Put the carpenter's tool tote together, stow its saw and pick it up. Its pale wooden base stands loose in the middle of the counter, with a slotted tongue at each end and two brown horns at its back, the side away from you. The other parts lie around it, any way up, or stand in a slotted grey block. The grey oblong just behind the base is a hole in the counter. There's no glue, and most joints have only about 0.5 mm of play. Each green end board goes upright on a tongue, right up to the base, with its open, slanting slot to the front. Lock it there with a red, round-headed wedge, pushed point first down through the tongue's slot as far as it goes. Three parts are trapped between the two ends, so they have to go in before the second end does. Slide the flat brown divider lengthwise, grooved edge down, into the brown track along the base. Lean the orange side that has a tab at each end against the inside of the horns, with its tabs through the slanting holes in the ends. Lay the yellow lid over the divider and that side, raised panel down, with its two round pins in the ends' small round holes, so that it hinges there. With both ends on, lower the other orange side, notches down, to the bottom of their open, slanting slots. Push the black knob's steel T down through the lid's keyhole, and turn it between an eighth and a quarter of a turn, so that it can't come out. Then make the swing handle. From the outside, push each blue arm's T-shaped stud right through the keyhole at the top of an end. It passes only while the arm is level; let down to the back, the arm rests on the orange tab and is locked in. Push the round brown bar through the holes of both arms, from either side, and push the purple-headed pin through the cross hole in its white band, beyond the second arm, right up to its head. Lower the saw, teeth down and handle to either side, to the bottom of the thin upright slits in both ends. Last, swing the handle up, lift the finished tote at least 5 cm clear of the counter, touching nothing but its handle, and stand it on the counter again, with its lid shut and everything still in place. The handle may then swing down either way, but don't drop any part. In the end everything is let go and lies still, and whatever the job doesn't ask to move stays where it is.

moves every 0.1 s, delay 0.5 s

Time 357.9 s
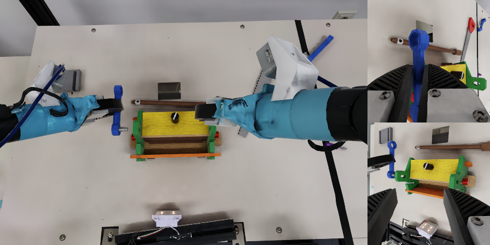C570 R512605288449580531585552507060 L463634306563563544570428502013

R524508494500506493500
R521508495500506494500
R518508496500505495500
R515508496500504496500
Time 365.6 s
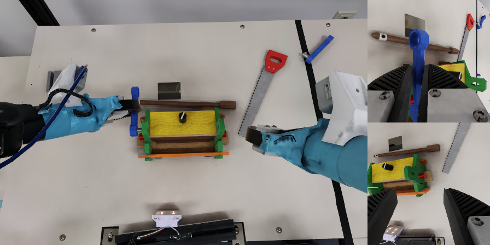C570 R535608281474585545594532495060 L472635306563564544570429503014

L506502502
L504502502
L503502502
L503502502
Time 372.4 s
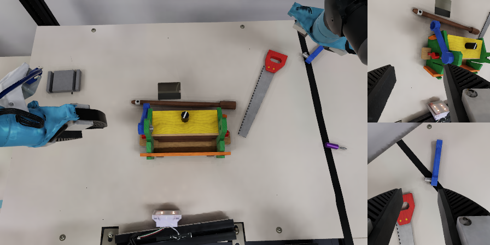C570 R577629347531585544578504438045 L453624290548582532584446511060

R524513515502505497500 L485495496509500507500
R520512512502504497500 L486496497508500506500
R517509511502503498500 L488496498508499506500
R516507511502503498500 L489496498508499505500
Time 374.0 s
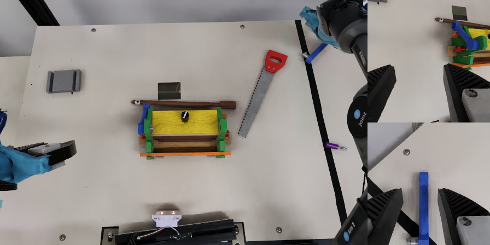C570 R596648362544580540569499428045 L439621281531579552594466496060

R504496499 L500496504
R503496499 L500497503
R503496499 L501497502
R502497498 L501498501
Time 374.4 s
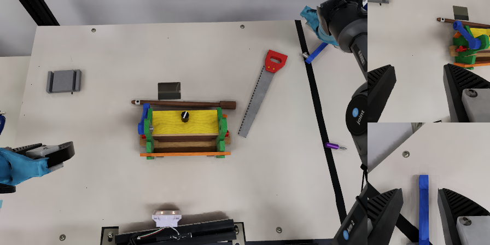C570 R597649363544580540569499428045 L439621280530579553594467495060

R501498498
R501498499
hold
hold
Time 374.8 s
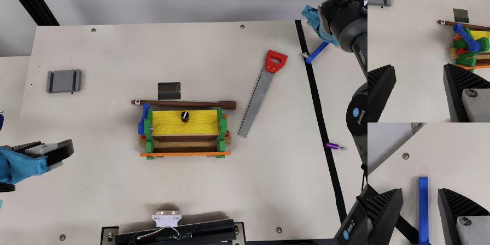C570 R597648364544580541569499427045 L438621281530578554594467496060

hold
hold
R503506504501500500492
R507512507501500500492
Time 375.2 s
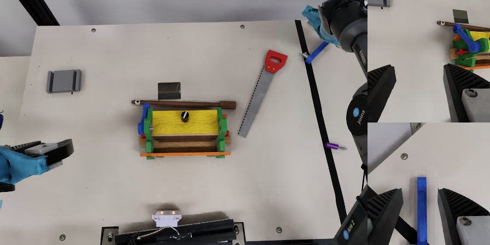C570 R598648363545580540568499427045 L438620281530578555594467496060

R508516508501500500495
R507519509
R505519509
R504516509
R503514509
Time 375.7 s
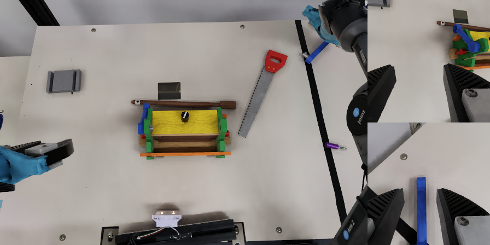C570 R598648363545580540568498427040 L438620281530578555594467496060

R503513508
R502513508
R502513507
R501512506
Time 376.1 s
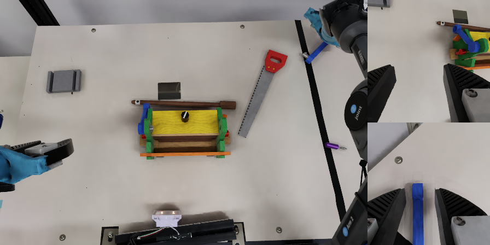C570 R601652365546580540568498426037 L438620281530578555594467496060

R500510505
R499508504
R499507504
R498506504
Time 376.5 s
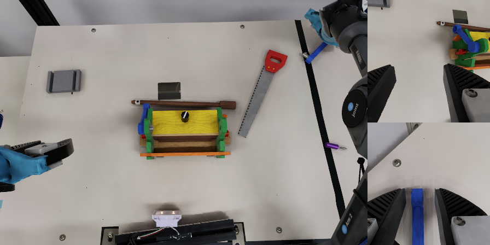C570 R602654366546580540567499426037 L438620281530578555594467496060

R498506503500498500463
R498505502500498500463
R499504501500499500477
R499503500500499500488
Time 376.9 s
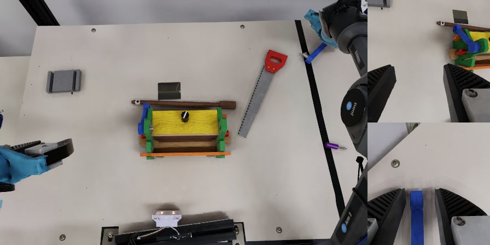C570 R603655367546580540567499426037 L438620281530578555594467496060

R500503499500500500488
R500503499499500500487
R500503498
R500503498
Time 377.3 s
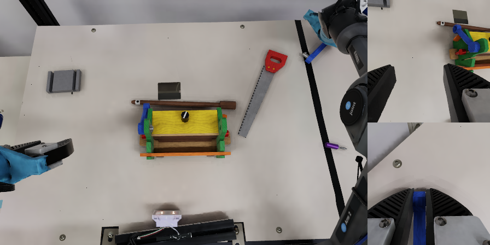C570 R603656368545579541568499427014 L438620281530578555594467496060

R500503498
R500503498
R500503498
R500503498
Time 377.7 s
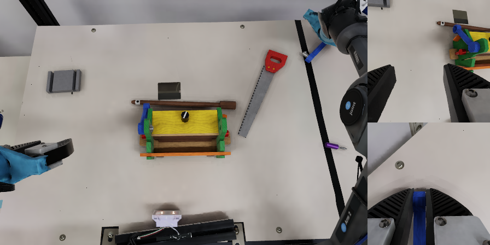C570 R603656369545579542569500427014 L438620281530578555594467496060

R500503498
R500502498
R500502498
R500502498
R500502498
R500502499
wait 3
R500491499
R500481499
R500472499
R500462502
R487457502505497500490
R474452504507494500490
R464451503508492499490
R467462504507493499490
R464469501506492500490
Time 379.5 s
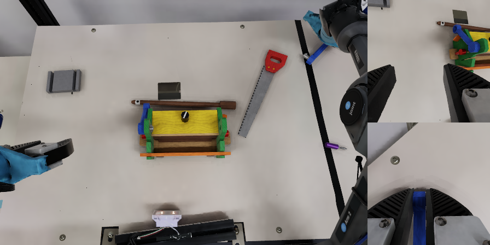C570 R603656366545581537569496427014 L438620281530578555594467496060

R463471498506491500490
R459469496506489500490
R468470500507491500490
R465470499507490499490
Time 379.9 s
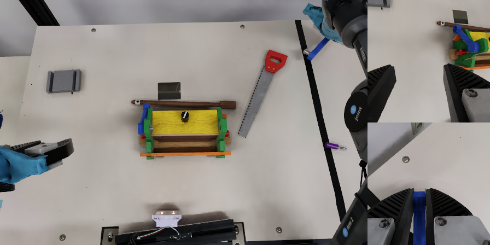C570 R597647365543581540572496430014 L438620281530578555594467496060

R463471495507490499490
R459471491507489499490
R467473496507491500490
R467474494507490501490
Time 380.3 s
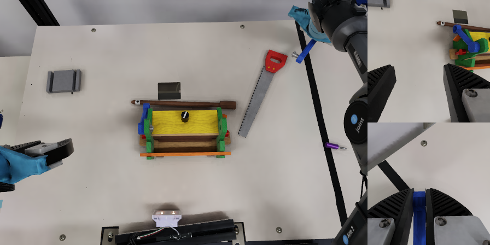C570 R586644362539581543577496437014 L438620281530578555594467496060

R465475490507489501490
R461475485507488501490
R467476491507491501490
R466477490507490502490
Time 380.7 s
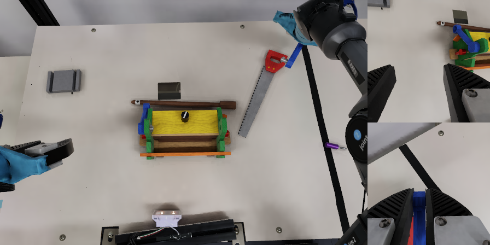C570 R575641357536581546583494445014 L438620281530578555594467496060

R466478486507489502490
R463478480506488502490
R469479487506490502490
R469480485506490502490
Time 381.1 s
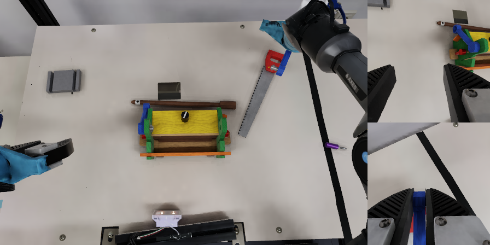C570 R566639352531581550588495454014 L438620281530578555594467496060

R468482481507489502490
R466483475506488502490
R472483483506490502490
R472484482506490503490
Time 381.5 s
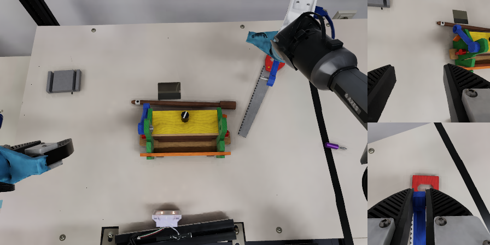C570 R557637345525581553593495463014 L438620281530578555594467496060

R471485478506489503490
R470487474506488503490
R473487480506490504490
R475488484505491504490
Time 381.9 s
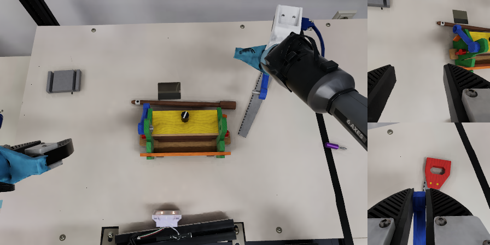C570 R548637336520581555596494473014 L438620281530578555594467496060

R477488487505492504490
R478489489505492504490
R480489491505493504490
R483489493505494504490
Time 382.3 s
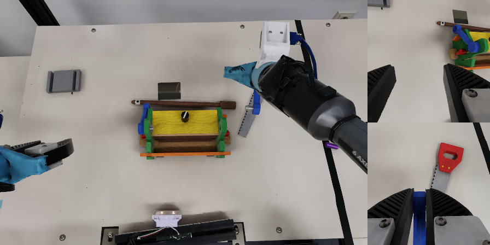C570 R541637328514581557599495484014 L438620281530578555594467496060

R485488495505495504490
R486488497505496504490
R486488497504496504490
R486488497504496504490
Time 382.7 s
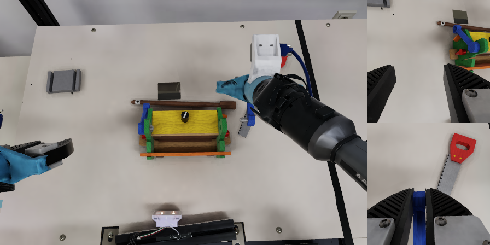C570 R536637322509581558599495491014 L438620281530578555594467496060

R486488497504496504490
R488488498504497505490
R490488500505498505490
R491487501505498505490
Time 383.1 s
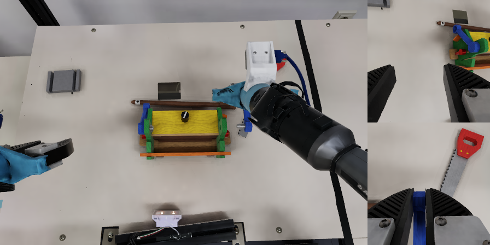C570 R534638319507581558600495495014 L438620281530578555594467496060

R491487502505499504490
R492487503505498504490
R492487503504499504490
R494489503504499503490
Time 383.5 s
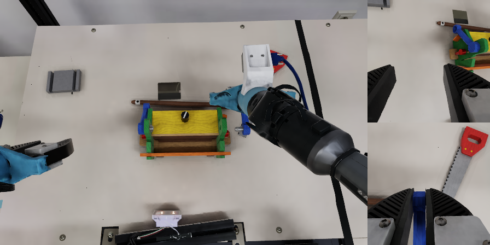C570 R532638318505582558600495497014 L438620281530578555594467496060

R496493502502499502490
R497496502
R499498501
hold
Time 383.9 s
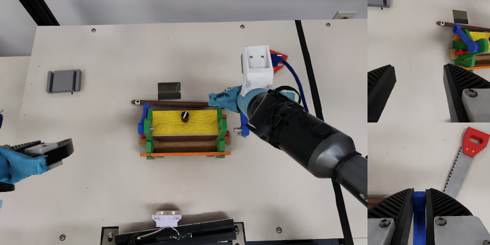C570 R532637317504581559600497498014 L438620281530578555594467496060

hold
hold
R497499500
R494499500
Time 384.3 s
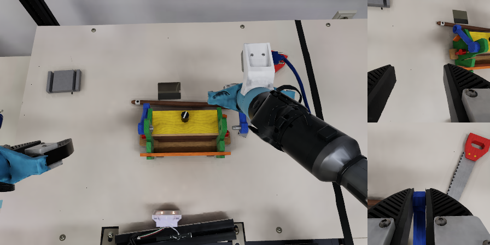C570 R530635318501579561600499499014 L438620281530578555594467496060

R492499501499501500490
R491498501
R495500501
R500504499498502499490
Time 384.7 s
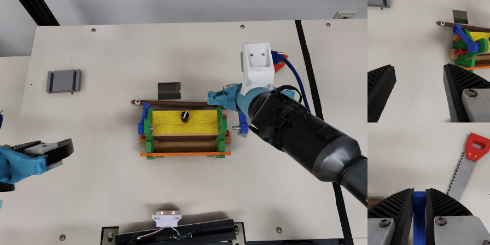C570 R530635318501579561600499499014 L438620281530578555594467496060

R502506499498502499490
R503506499498502499490
R503506499498502499490
R503506499498502499490
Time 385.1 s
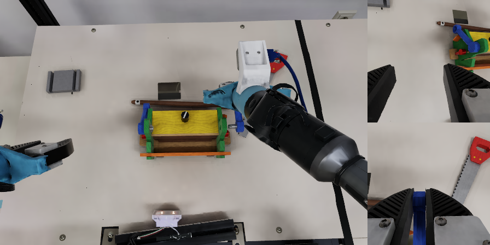C570 R527634318499579562600500501014 L438620281530578555594467496060

R502505499
R502503499
hold
hold
